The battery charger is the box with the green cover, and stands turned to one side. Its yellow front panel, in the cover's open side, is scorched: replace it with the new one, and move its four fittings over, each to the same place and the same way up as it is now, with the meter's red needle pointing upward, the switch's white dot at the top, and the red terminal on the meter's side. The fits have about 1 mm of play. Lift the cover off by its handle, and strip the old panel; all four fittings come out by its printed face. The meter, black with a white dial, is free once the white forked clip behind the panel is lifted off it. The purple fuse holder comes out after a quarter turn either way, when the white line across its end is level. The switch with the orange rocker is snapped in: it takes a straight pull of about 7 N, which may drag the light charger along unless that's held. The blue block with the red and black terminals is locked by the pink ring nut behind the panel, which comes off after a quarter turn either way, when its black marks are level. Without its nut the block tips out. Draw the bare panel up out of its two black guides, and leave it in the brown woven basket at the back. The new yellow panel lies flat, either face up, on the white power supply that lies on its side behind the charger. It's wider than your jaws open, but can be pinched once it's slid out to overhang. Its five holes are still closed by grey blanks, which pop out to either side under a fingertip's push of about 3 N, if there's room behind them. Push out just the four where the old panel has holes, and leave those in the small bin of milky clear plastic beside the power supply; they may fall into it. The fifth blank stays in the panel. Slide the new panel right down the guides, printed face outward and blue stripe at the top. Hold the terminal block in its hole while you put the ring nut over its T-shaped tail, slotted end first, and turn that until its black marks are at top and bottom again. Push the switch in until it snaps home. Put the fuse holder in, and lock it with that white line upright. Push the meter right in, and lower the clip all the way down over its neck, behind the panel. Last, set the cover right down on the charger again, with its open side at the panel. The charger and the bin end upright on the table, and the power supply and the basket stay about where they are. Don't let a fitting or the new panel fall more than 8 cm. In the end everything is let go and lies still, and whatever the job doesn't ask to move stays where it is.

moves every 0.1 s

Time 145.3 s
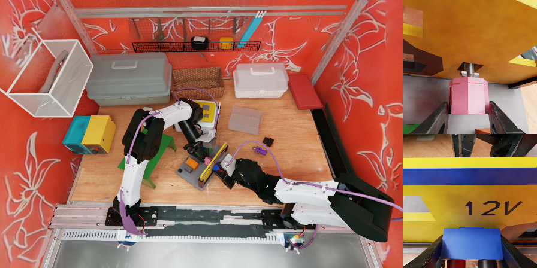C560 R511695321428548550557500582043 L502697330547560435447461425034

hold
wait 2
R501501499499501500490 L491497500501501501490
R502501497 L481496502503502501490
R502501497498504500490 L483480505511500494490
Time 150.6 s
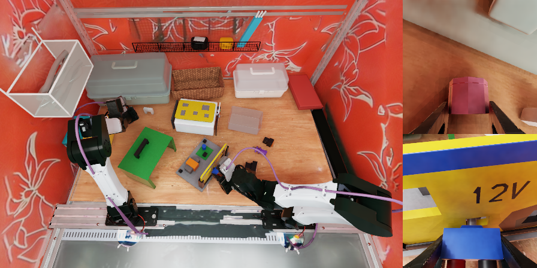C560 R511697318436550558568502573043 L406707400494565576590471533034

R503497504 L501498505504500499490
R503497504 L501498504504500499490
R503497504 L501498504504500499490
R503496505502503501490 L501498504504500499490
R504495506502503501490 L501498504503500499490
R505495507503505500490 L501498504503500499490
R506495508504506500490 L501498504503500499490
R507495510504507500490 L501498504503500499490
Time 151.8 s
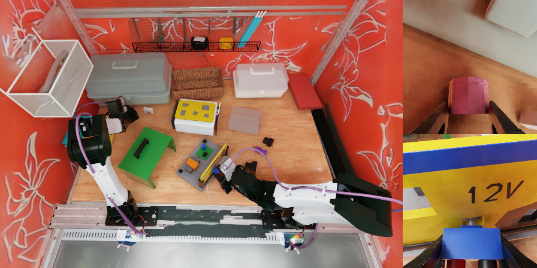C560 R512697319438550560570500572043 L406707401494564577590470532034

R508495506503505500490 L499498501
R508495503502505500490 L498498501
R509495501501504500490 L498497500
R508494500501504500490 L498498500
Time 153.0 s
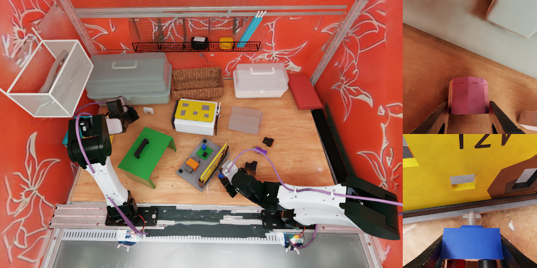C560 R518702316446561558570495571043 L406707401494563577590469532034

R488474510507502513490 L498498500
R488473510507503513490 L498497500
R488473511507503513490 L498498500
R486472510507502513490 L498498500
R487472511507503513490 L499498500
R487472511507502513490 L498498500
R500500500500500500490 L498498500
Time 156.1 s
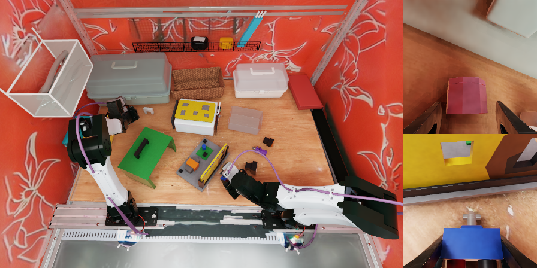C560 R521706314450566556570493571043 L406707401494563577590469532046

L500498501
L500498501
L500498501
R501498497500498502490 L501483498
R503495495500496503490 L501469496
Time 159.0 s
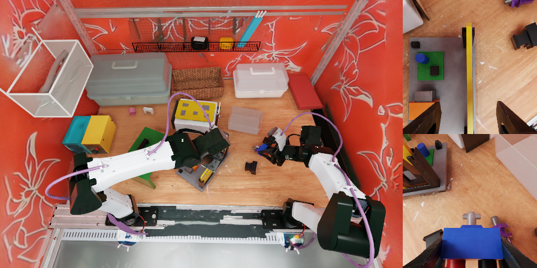C560 R561687340431559543562517576043 L507671322532586540581497442046

R551464565523488503490 L490512488502500505500
R555467567521490502490 L489509498502498503500
R557480565519491502490 L495499502
R556492562518492502490 L496497502
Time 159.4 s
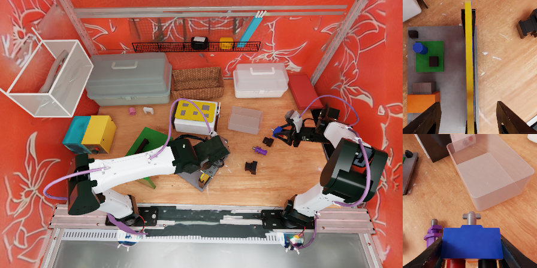C560 R580686360428554543558514581043 L505674320528587540581500442046

R537515540515494501490 L497495502
R520532523514495500490 L496495501
R505530510513496499490 L496495501
R503524511514497499490 L496495501
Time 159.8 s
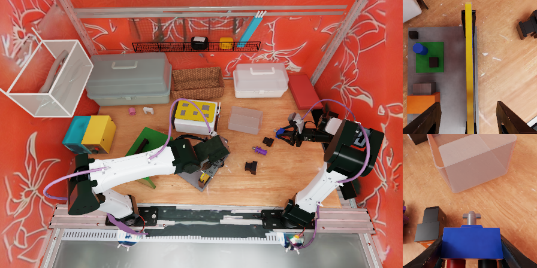C560 R586700363425553539554515583043 L505674321528587540581500442046

R505515514515499498490 L496495501
R506510516515500498490 L496495501
R506505516515500499490 L496496501
R506504516513500499490 L497498500
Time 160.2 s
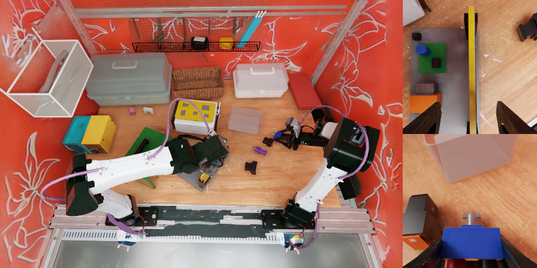C560 R585706364424550542553511584043 L505673321529586542582500443046

R506503513511500498490
R507503510508500497490
R507501509506501496490
R507499509505501495490
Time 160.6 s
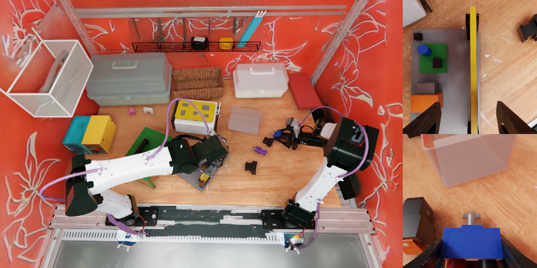C560 R585706365423547543553509585043 L505673321529586542582500443046

R508499509504501495490
R508499509504501495490
R508499509504501495490
R508499509504501495490
R508499509504501495490
R508499509504501495490
R507499509504501495490
R507499508504501495490
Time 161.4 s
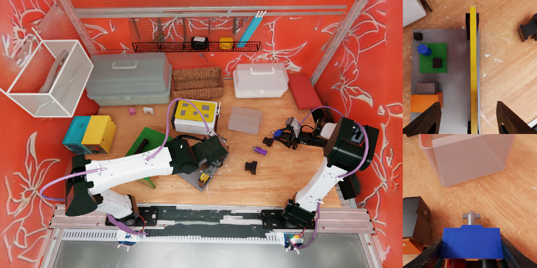C560 R586706366423547544553507585043 L505673321529586542582500443046

R506499507503501496490
R505499505502501497490
R504499504
R504499504
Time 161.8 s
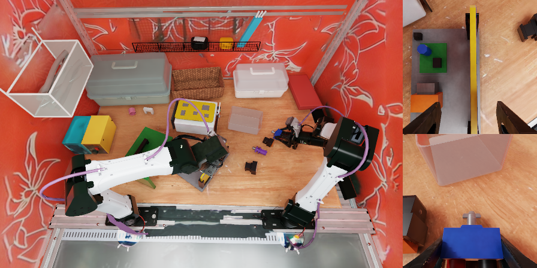C560 R586706367424547545553505585043 L505673321529586542582500443046

R504499503
R503498503
R503498503
R503498503
R503498503
R503498503
R503499503
R503498503
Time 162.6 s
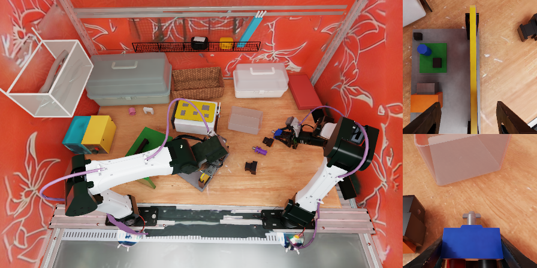C560 R586707367424548545553504585043 L505673321529586542582500443046

R503498502
R502498502
R502498502
R502498502
R502498502
R502498502
R502499502
R502498502
R502498501
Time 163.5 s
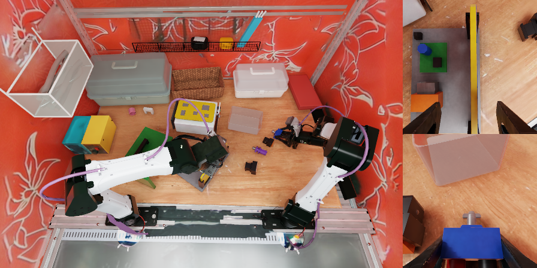C560 R586706367425548545553504584043 L504673321528586542582501443046

R502498501
R502498501
R502498501 L505509502500502502489
R502498501 L509519503500503504489
R502498501 L510523505499503504492
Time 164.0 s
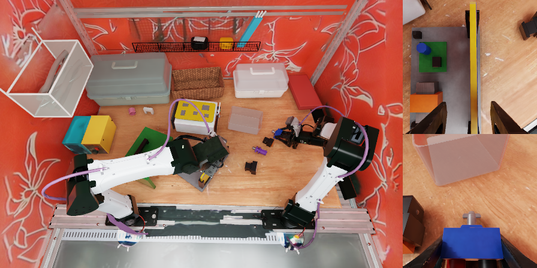C560 R587706367425548545554504584043 L505676321527587541582502443036

R501498501 L511524507498503502500
R501498501 L511518508
L513514508499502497500
L513514509499502497500
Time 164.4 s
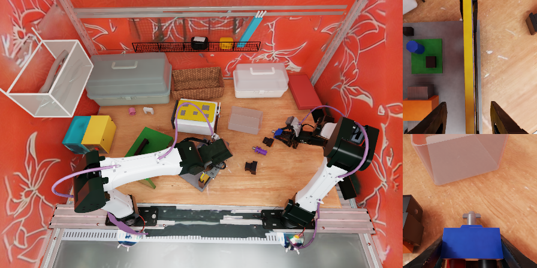C560 R587707367425548545554504584043 L506681322525588540581504442036

L513516509499502497500
R501498500 L511512508499502497500
L509507506500502497500
L508498504501501496500
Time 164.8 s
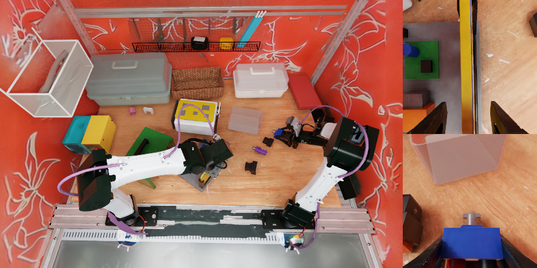C560 R587707368425549545554504584043 L508685323525588540581503442036

L506493504503500495500
L505493503502500496500
L504493504502500496500
L504492505502500496500
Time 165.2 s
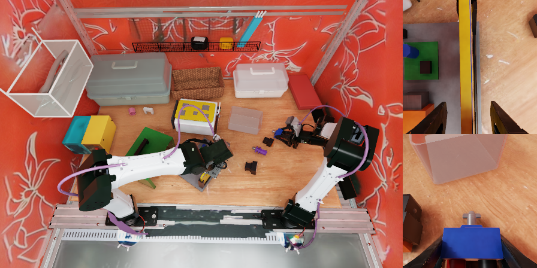C560 R587707368426549546554503584044 L508685323525588540581503442036

L504492505502500496500
L505492504502500496500
L505492504502500496500
L504492504502500496500
L504492505502500496500
L504492505502500496500
L504492505502500496500
L504492504502500496500
R499499501 L504492504502500496500
R499498501 L504492503502500497500
R499499501 L503494503502500497500
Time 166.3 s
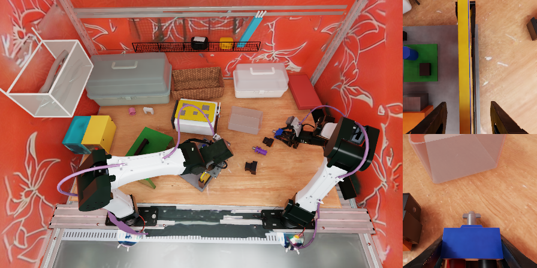C560 R587707368426549546554503584044 L508685323526587541581502442036

R499499500 L503494503
R499499500 L502494503
R499499500 L502494503
R498499500 L502494503
R499499500 L502494503
R498499500 L503494503
R498499500 L503493503
R498499500 L502494502
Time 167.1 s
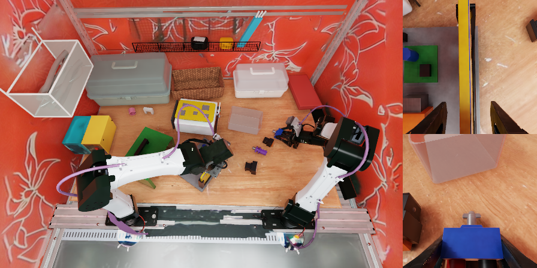C560 R587707368426549546554503584044 L508684324527587541581502442036

R498499500 L502495502
R498499500 L502495502
R498499500 L502496502
R498499500 L502496502
R498499500 L502496502
R498499500 L502496502
R498499500 L502496502
R498499500 L501496502
R498499500 L501496501
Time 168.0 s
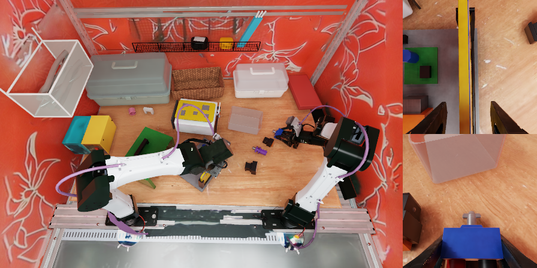C560 R587707368426549546554503584044 L509684324528586542582502442036

R498499500 L501498501
R498499500
hold
hold
L500500500500500500464
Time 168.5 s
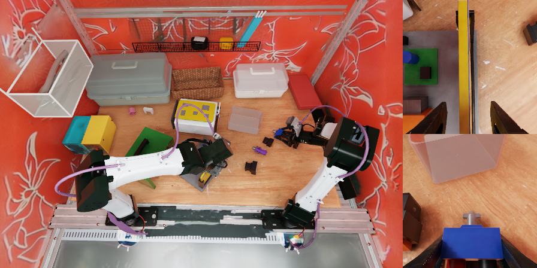C560 R587707368426549546554503584044 L509683324529586542582501442028

L500500500500500500464
L500500500500500501481
L501500499499501500494
L501500499499501500494
L501500500499500500494
L501490500500501500494
L502479500
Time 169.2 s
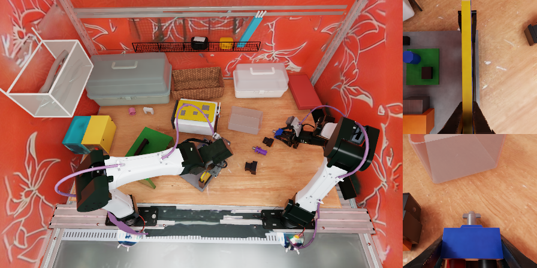C560 R587707368426549546554503584044 L509683324528586542582502442007

L501473501
L500467501
L499464501
L498460501
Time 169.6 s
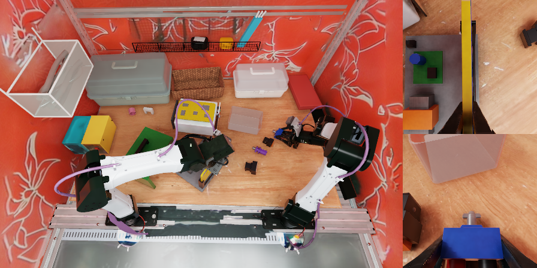C560 R587707368426549546554503584044 L509677324528586542582502442007

L499456500500500500494
L500455500499500501494
L499453501499501501494
L500454502499502502494
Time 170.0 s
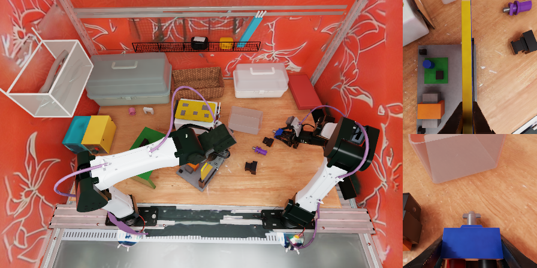C560 R587707368426549546554503584044 L510662325530585543582501442007

L508465520500508503494
L517476537502514504494
L521490563505520505494
L523496577509526506494
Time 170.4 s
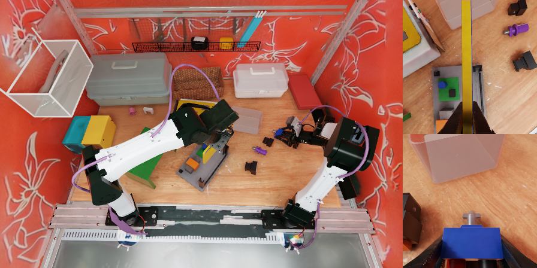C560 R587707368426549546554503584044 L512654338530585544577505436007

L520497586513530505494
L520492591517533503494
L514490592520534503494
L510488593522534502494
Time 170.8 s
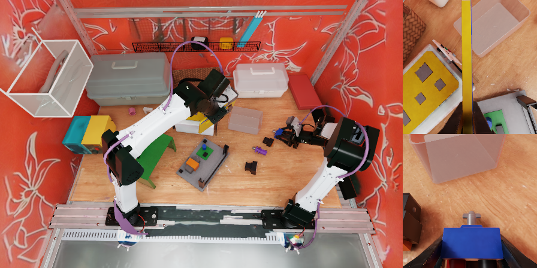C560 R587707368426549546554503584044 L512656368534582547560519423007

L501489592524533503494
L494489591525533504494
L485490589527532506494
L480489588529531507494
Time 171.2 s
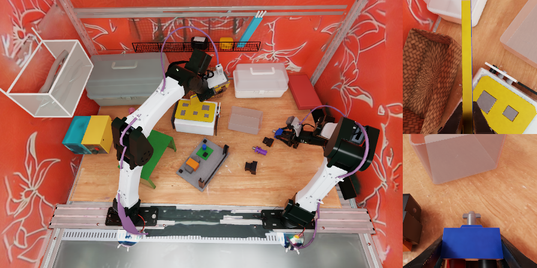C560 R587706368426549546554503584044 L505656397539575553539539417007

L472490584530529508494
L468490581531529509494
L466501571529526510494
L467511563526525510494
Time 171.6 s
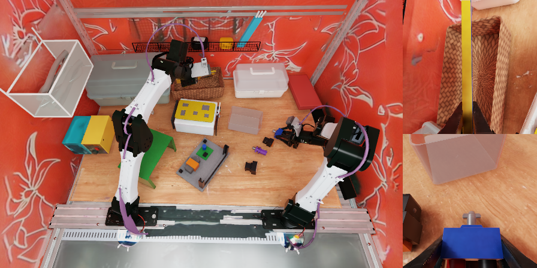C560 R587706368426549546554503584044 L489659420541568562518560422007

L485514539521520506494
L503515521516517502494
L514508508511513499494
L520490502510511496494
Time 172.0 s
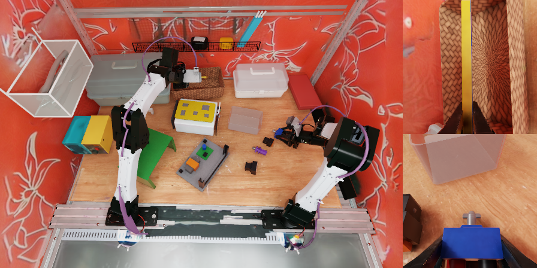C560 R587706368426549546554503584044 L483671427541567562505566425007

L518473504511507494494
L514473504509504494494
L513473502508504494494
L513472502507504495494
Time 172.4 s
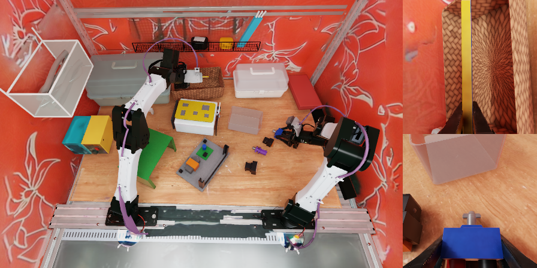C560 R587706368426549546554503584044 L483671428542565563504568427007

L513472501507504495494
L512473501507504495494
L512473501507504495494
L511473501507504495494
L511473501507504495494
L511473501507504495494
L511473501507504495494
L511473501507504495494
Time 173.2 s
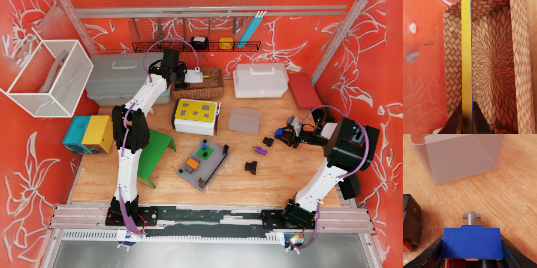C560 R587706368426549546554503584044 L484670428543564564504569428007

L511474500506503495494
L509477500505503496494
L507482500504502497494
L504488500502501498494
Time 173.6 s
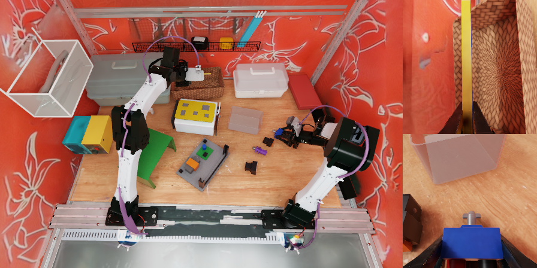C560 R587706368426549546554503584044 L486666428545561565505571430007

L502491501
L502491501
L502491501
L502492501
L502491501
L502491501
L502491501
L502491501
L502491501
L502491501
L502492501
L501494500
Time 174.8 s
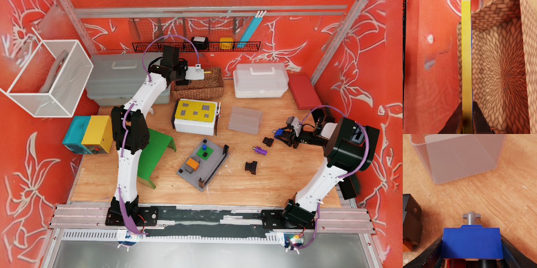C560 R587706368426549546554503584044 L486664429546559566505573431007

L501498499
hold
hold
R500500500500500500527
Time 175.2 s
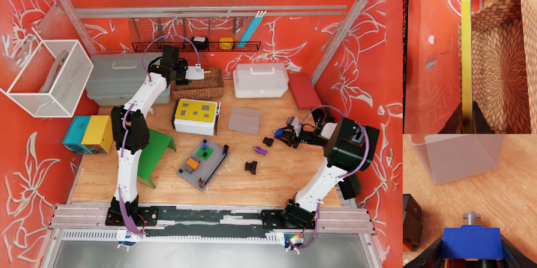C560 R587706368426549546554503584044 L487664429546559566505573431007

R501500500500500500527
R500500500500500500525
hold
hold
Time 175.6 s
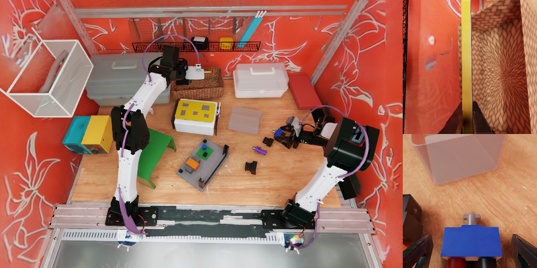C560 R587706368425548546554503584069 L487664428546559566505573431007

hold
hold
R503486498 L500508506500501499494
R506471497 L500516513501501498494
R506451496 L500525519
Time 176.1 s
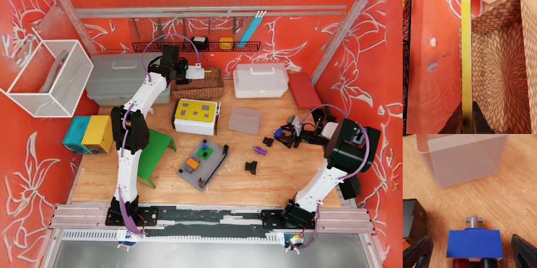C560 R587703367425548546554504584069 L487662429548558566505573432007

R508436498 L498538524501501500494
R495430503497504498500 L498550528
R479431505491508497500 L496560528
R458451507486517500500 L493557526
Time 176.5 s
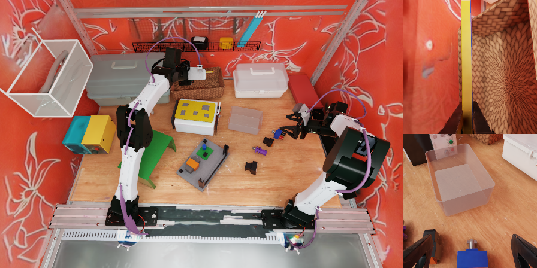C560 R584681368427549549556501583069 L489670433550557565505573432007

R447469514484525501500 L492549523
R441493520481535501500 L493538519
R441507529478543501500 L495532517
R440509539478549499500 L495532515
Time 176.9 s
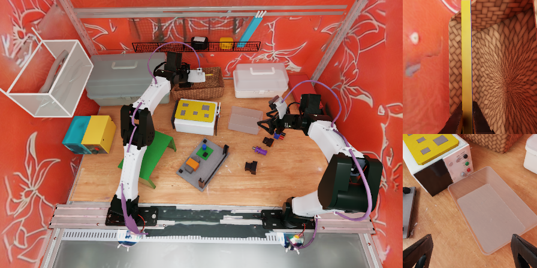C560 R557675367435557550569516571069 L489676437549557565506573432007

R441506545480554497500 L495535515
R442504547481558496500 L494540515
R443499553483560495500 L493541515
R449498552485558495500 L492537513
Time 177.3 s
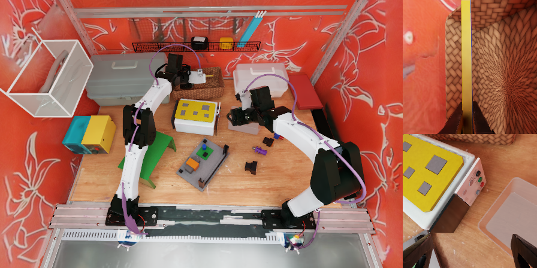C560 R528675376456571555589526538069 L489680439550557565506573432007

R457503543485556494500 L492531511
R474507531487548493500 L492527508499499502494
R487509524490541492500 L492525506
R506509515494530492500 L492526506
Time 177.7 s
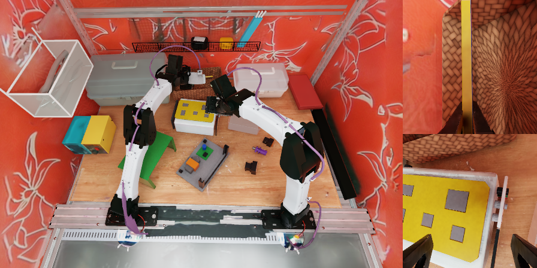C560 R510675384476580556596528501069 L489681439549557566506573432007

R515507511498521492500 L492526506
R519506508500514492500 L492527505498499503494
R515502511503510493500 L492528505498499503494
R512500513504508493500 L492528505498499503494
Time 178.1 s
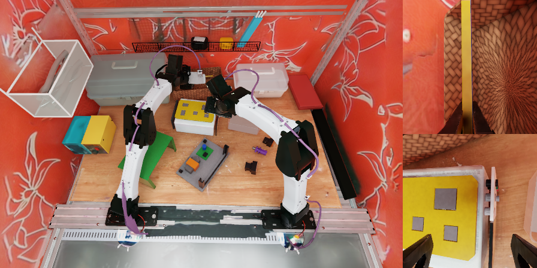C560 R512677382483583553596526490069 L489681439549557566506573432007

R510499514505507494500 L492528505498499503494
R509498514505506494500 L492527505498499503494
R508498515505506494500 L492528505498499503494
R508498515505505494500 L492527505498499503494
